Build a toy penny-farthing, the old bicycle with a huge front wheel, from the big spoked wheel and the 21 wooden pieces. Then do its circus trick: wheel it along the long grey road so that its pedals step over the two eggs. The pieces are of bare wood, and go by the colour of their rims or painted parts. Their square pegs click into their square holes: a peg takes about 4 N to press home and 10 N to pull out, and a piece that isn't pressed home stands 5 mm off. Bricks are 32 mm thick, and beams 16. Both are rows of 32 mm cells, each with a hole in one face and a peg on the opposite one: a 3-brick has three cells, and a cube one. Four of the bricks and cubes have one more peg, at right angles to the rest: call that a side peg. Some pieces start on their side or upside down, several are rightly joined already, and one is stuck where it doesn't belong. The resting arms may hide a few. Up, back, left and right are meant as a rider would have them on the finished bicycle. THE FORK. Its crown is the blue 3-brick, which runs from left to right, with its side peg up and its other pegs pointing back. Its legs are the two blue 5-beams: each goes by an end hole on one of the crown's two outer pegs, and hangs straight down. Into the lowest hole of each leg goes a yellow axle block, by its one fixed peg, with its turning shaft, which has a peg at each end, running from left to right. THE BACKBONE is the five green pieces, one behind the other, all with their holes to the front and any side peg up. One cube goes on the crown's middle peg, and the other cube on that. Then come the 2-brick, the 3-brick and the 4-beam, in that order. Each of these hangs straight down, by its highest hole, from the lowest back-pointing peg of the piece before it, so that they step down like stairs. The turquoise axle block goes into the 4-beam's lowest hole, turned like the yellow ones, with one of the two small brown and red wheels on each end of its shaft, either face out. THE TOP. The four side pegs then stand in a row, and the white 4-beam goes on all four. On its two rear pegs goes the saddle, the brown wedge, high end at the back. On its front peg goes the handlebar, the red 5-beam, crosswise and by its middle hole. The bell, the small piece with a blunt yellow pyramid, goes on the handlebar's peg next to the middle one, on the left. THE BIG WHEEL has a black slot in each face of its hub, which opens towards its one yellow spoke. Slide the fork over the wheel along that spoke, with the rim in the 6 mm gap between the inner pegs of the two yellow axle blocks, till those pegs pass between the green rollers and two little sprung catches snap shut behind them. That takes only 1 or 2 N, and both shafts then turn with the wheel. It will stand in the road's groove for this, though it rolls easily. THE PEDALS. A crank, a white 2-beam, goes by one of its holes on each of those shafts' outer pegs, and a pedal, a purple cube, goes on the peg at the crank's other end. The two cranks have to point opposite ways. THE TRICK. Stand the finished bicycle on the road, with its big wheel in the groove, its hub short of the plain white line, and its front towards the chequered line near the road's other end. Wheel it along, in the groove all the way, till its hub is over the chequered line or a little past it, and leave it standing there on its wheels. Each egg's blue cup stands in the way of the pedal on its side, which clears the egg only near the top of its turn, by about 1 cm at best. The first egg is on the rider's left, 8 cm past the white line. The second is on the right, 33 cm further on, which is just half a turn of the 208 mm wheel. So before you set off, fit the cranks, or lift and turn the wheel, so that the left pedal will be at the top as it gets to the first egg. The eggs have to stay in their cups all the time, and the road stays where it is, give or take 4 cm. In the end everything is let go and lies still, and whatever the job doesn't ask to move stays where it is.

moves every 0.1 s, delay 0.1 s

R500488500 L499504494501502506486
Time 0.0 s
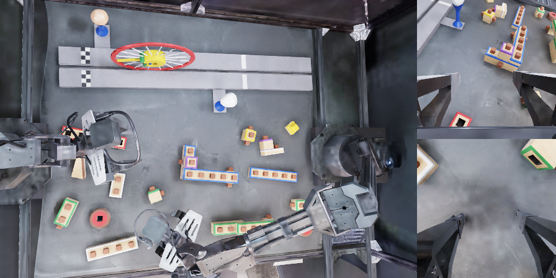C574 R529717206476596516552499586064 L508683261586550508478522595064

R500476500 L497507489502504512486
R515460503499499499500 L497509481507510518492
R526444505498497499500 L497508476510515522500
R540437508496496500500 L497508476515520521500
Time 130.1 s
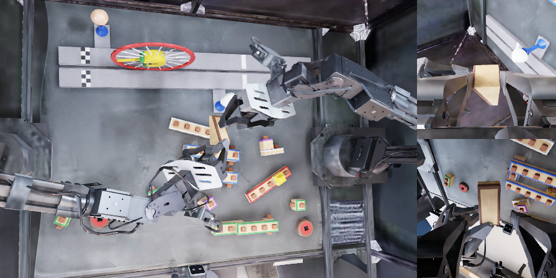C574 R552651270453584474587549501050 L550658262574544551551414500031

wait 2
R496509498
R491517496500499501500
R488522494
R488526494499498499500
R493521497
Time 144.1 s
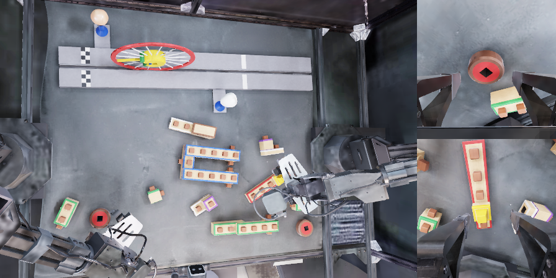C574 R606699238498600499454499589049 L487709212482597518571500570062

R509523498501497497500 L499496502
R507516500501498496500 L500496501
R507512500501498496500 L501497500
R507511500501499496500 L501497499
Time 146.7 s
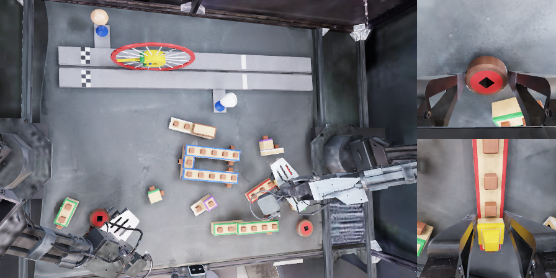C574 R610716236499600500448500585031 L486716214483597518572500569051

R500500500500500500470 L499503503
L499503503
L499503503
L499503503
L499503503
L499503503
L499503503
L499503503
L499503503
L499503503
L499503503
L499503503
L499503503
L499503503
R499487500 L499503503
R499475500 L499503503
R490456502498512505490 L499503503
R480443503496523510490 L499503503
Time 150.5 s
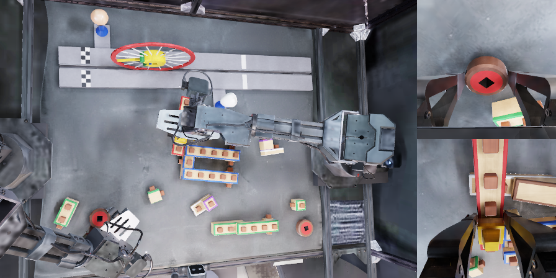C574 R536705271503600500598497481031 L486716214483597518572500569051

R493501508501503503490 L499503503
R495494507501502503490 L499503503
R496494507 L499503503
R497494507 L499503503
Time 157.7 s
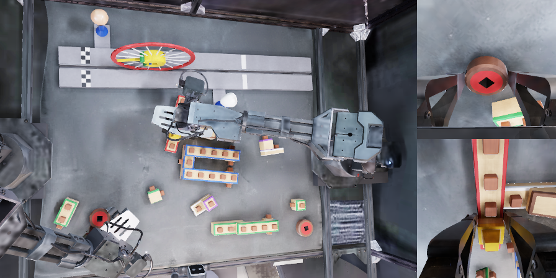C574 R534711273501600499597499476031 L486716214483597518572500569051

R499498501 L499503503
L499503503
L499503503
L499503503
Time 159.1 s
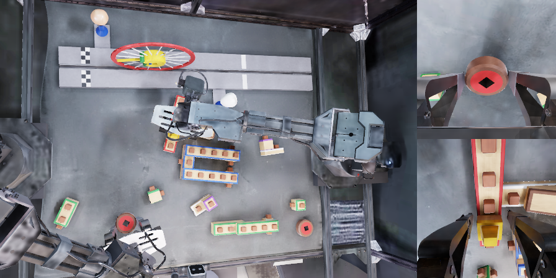C574 R533710273500600499597500477042 L502708211492597522596502527051

R531456495500490500508 L549500485500533497490
R548458492501485501505 L542505487500527497490
R558465489501482502500 L537510488500523497490
R562471489502481503500 L524514491500513498490
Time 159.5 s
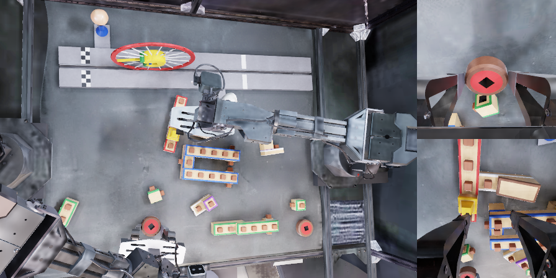C574 R544693271498600499600502491049 L518711208502597524598502482051

R563473489502481504500 L512516494500505498490
R563474488503481507500 L507508496
R563476489504481508500 L505501496
R562477489506481511500 L503501496
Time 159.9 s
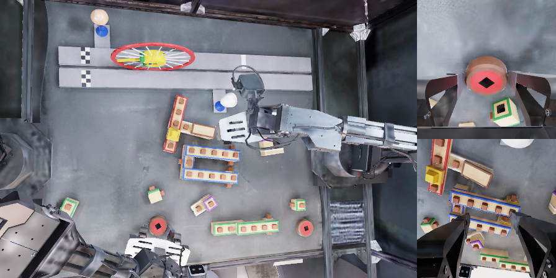C574 R566679268488599501598511517049 L522716207505597525597502474051

R562478489507481513500 L503500496
R560479489509481515500 L503500496
R558482489510482516500 L503500496
R549487490510485516500 L503500496
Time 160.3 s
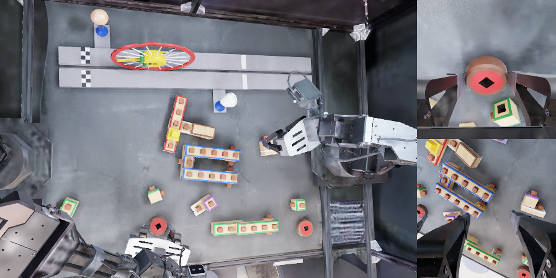C574 R584667265470595504588526539049 L522716207505597525597501474051

R542492491509487515500 L503500496
R531498493508489511500 L503500496
R523501494506492509500 L503500496
R510507496503495503500 L503500496
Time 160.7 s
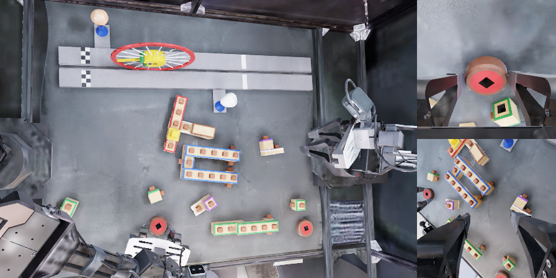C574 R602657263444583509570541558049 L522716207505597525597501474051

R502512498 L503500496
R497514499499499495500 L503500496
R497514499499500495500 L503500496
R497514500499500495500 L503500496
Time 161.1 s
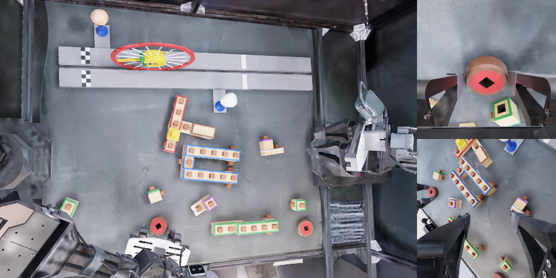C574 R605656262440579509566543561049 L522716207505597525597501474051

R497515499499499495500 L503500496
R497512500499500495500 L503500496
R498507500 L503500496
R499503500 L503500496
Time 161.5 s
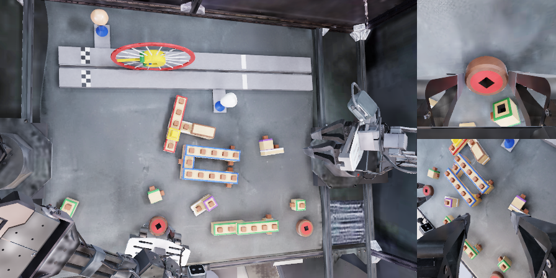C574 R604659262443582508568541561049 L522716207505597525597501474051

L503500496
L503500496
L503500496
L503500496
L503500496498500499514
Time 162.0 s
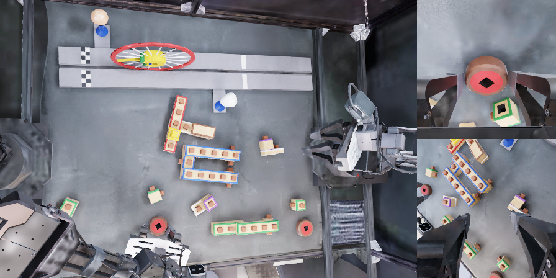C574 R604660262444582508568540561049 L522716207505597525597501474051

L503500496498500499513
L503500496499500499510
L502497498
L501484496
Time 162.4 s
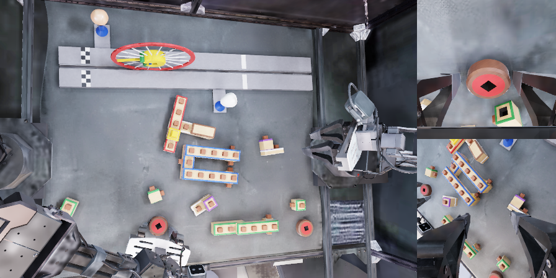C574 R604660262444582508568540561049 L523717206506597524596501474062

L501471493499501499500
L517454490497512492488
L533442489495523486488
L548444490496531481493
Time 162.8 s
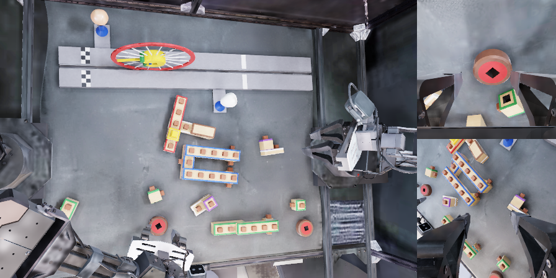C574 R604660262444582508568540561049 L524711206507597524596500470057

L557451493498534479500
L567463496502535479500
L572472498506534480500
L575484498510534481500
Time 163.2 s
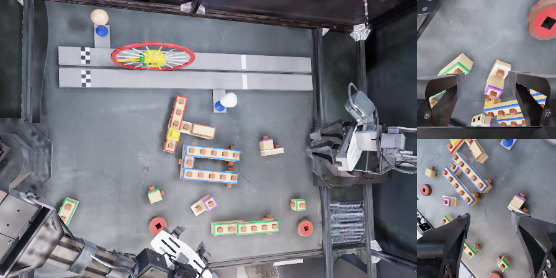C574 R604660262444582508568540561049 L546695203539591512568480429051

L576495497513534482500
L573504497516533483500
L570509497517532484500
L561513498516527487500
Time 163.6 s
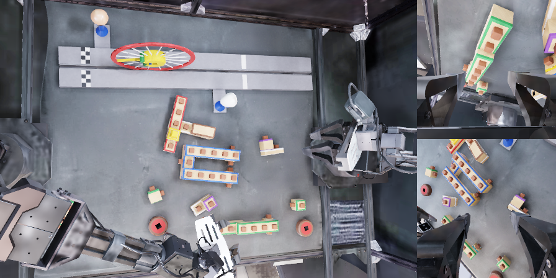C574 R604660262444582508568540561049 L568694203558581506533484407051

L553515499514523489500
L539514498509514493500
L529512498504507495500
L516504497501503497500
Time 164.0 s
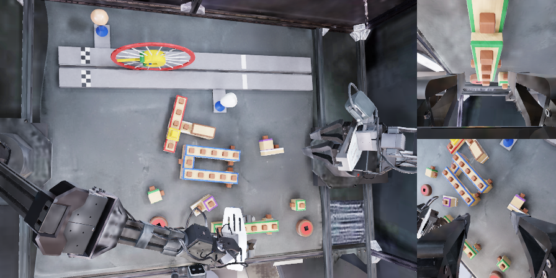C574 R604660262444582508568540561049 L588703204569573501503499400051

L508497498
L504493499
L503493499
L503494500
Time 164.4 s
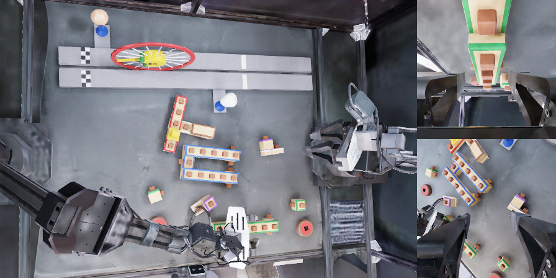C574 R604660262444582508568540561049 L590705204569572501501500400051

L502494500
L501495500
L500496500
L500496500
L500496500
L501497500
L501497499
L500497500
L500497500
L500497500
L500497500
L500497500
hold
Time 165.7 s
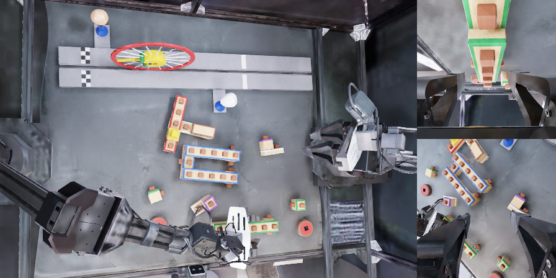C574 R604660262444582508568540561049 L591704203570572501501500400051

hold
hold
hold
hold
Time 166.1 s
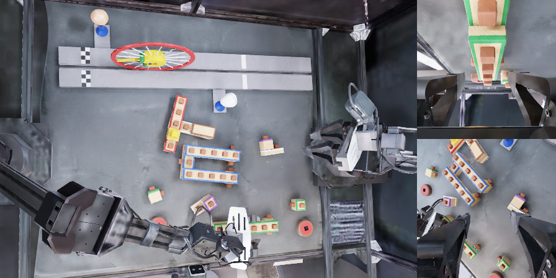C574 R604660262444582508568540561049 L591703203570571500501500400051

hold
L507508500
L514515500
L518522500
L517528501
L510522500
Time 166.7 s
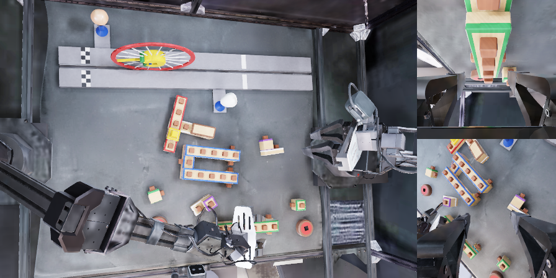C574 R604660262444582508568540561049 L596704203571570500500499400051

L504518500
L500514499
L499513499
L499513500
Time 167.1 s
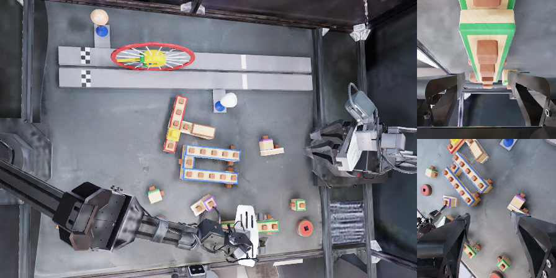C574 R604660262444582508568540561049 L598706204571570500501499400051

L499513500
L499510500
L500505499
L499503499
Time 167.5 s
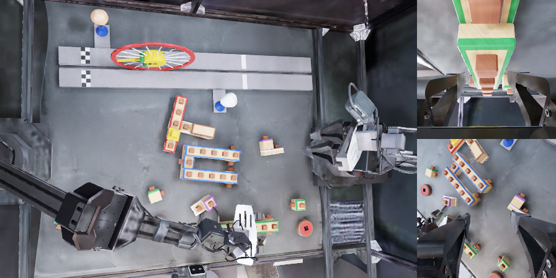C574 R604660262444582508568540561049 L598709204570571500501500400051

hold
L500500499501501500460
L499500499501500500460
L500500499500500500463
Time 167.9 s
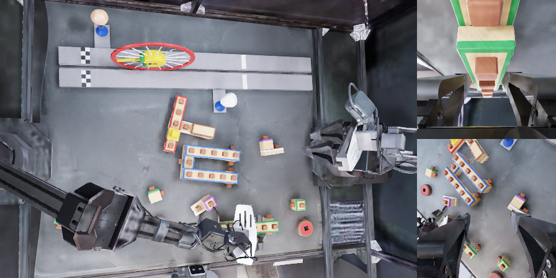C574 R604660262444582508568540561049 L598709204570571500500500400034

L500501500500500500470
L500501500500500500470
L499501500500500500470
hold
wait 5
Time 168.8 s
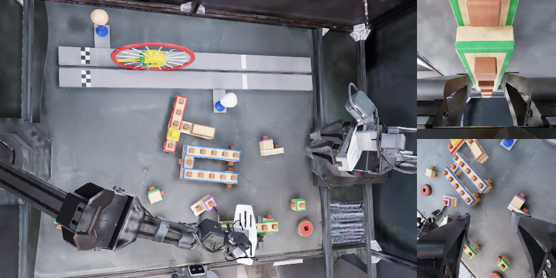C574 R604660262444582508568540561049 L598709204571571501500501400031

L499489500
L499476500
L485464510495493504490
L471453521490486506490
L459450531485479507490
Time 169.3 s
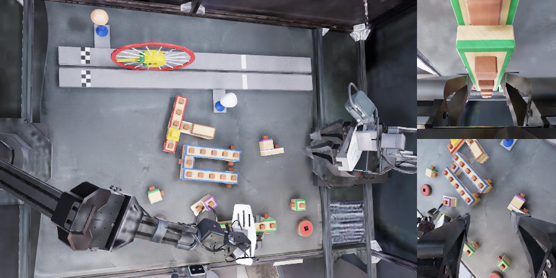C574 R604660262444582508568540561049 L594706206567575502505498400031

L451457537483475508490
R489506493496501495514 L448465542483472508490
R479511487492502490514 L447468543483471507490
R464519477487504484508 L446470542483471506490
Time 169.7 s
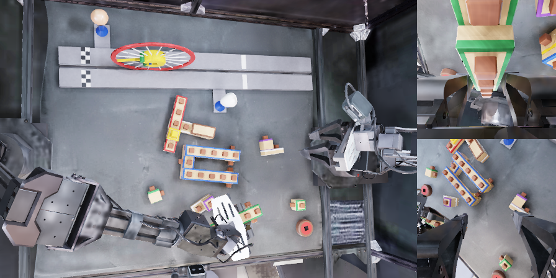C574 R602661261447584507570540559059 L576694217557582506536481409031

R454523472485507480500 L445471542483471505490
R447526467485510479500 L445472541483470504490
R446528466486512480500 L444475541483469504490
R446527466488513482500 L444476541483469503490
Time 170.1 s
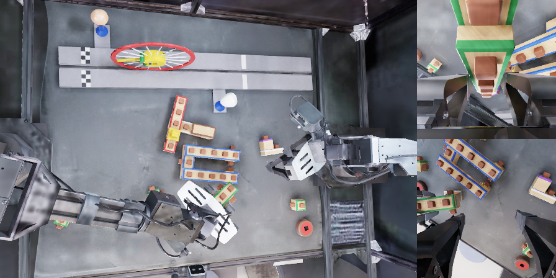C574 R585670251469595496585529544063 L556685230550586508567468433031

R445527466489514484500 L444477541483468502490
R445525466491516487500 L445478541482467501490
R445525465492517488500 L445478539482466500490
R445524465493517490500 L445480539482465499490
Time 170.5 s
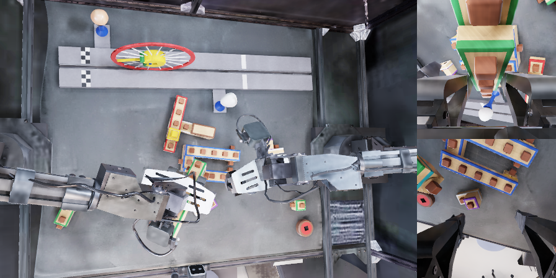C574 R566681238487599489596515524063 L536676243545589509587458473031

R445523466493518492500 L446482537482466498490
R444521466493518494500 L448484536482466497490
R444520466493518495500 L451484536483465496490
R446519467493518496500 L452486534483465495490
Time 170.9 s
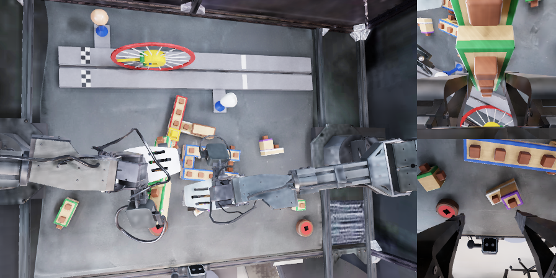C574 R548692227495599484600506503063 L519669255546588509587453515031

R447518467493518497500 L454487532483466493490
R455515471494515499500 L457489530484467492490
R463513475494512500500 L459490528484467492490
R476509482496508502500 L465492523486471493490
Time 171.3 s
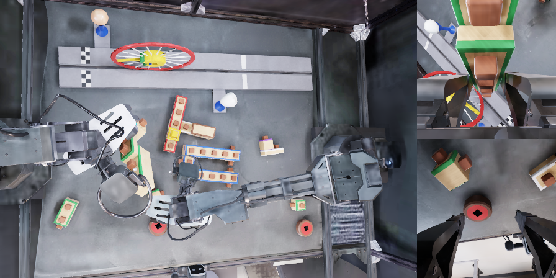C574 R528705214496597478598499478063 L500661267552585513562452562031

R486506488498504502500 L471494520488474494490
R493497493498502502500 L479497515491480495490
R497490496 L484499512493483496490
R498485499 L492501506495490499490
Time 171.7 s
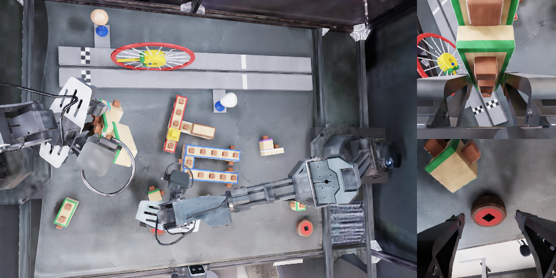C574 R524711210496597476596498473063 L489658274556581519535456582031

R498485499 L498503502497496501490
R499485500 L501505501498499502490
R499485500 L502505501
R498485500 L502504501
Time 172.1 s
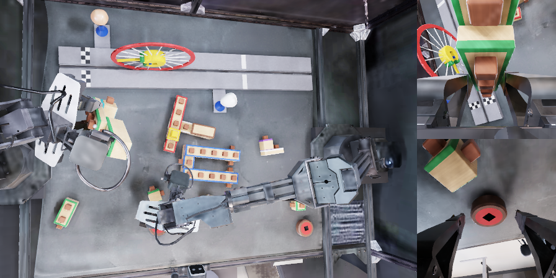C574 R524711210495597476596498473063 L487657275556580521530457585031

R499488501 L502504501
R500493501 L502503500
R500496501 L502503500
L502501500
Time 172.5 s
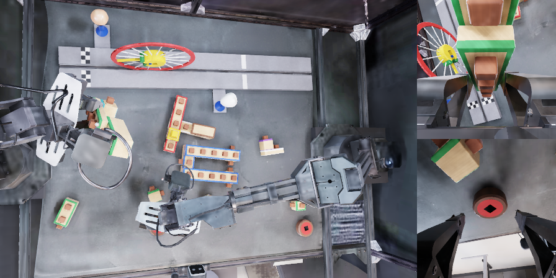C574 R523708210494597475596499473063 L488658275555581520530458586031

hold
hold
hold
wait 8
R499510497
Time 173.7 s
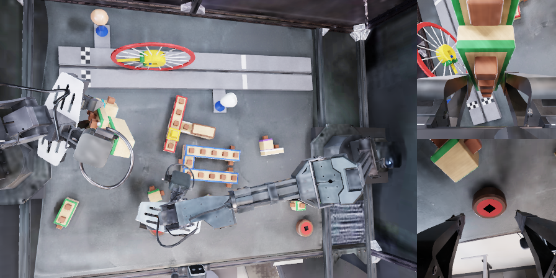C574 R523708210494597475596499473063 L488658275555581520530459586031

R498519495
R498525493501500501500
R500532492
R502528492
